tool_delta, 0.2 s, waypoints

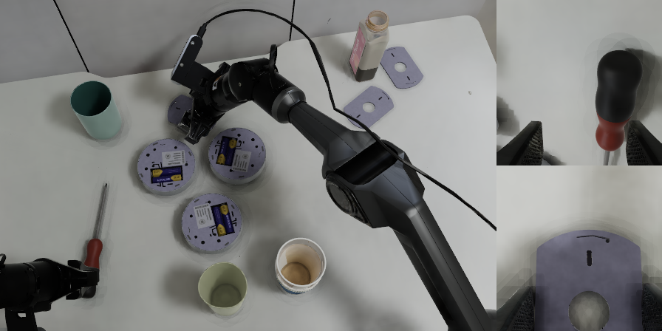R -107 928 508, -52 84 19, 36 1 93, 61. L -264 868 182, 38 88 27, -92 38 5, 46. Camera 941, 0 92 39, 100 0 0

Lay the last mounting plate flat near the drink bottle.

R508499486500499500489 L500500501500500502499
